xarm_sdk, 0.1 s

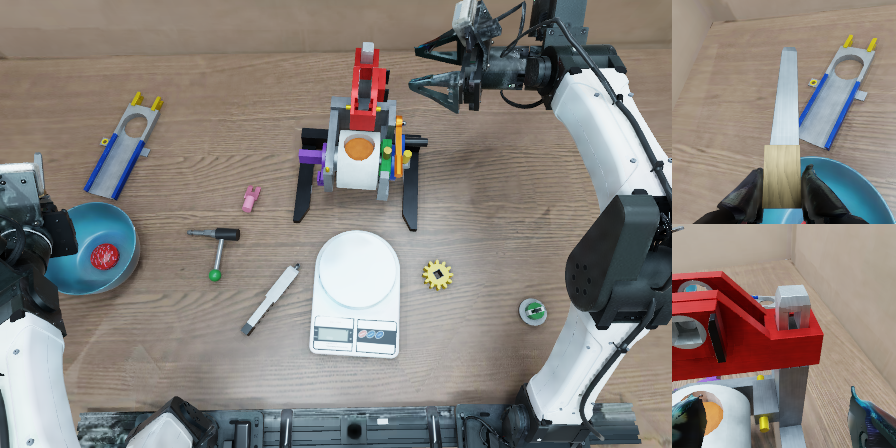R 501 -103 270, 23 94 -25, 97 -24 1, 60. L 320 450 224, 79 33 -52, 22 -94 -26, 16. Camera 65 26 792, 35 0 -94, -3 -100 -1
right.set_servo_cartesian([500.5, -102.6, 269.9, 178.5, -75.4, 77.7])
right.set_gripper_position(559)
left.set_servo_cartesian([320.5, 449.9, 223.6, -152.8, -54.5, -9.6])
left.set_gripper_position(146)

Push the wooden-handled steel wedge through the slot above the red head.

right.set_servo_cartesian([500.4, -102.6, 270.1, 178.4, -75.4, 77.8])
right.set_gripper_position(565)
left.set_servo_cartesian([380.3, 409.8, 242.9, -134.7, -52.8, -43.9])
left.set_gripper_position(0)
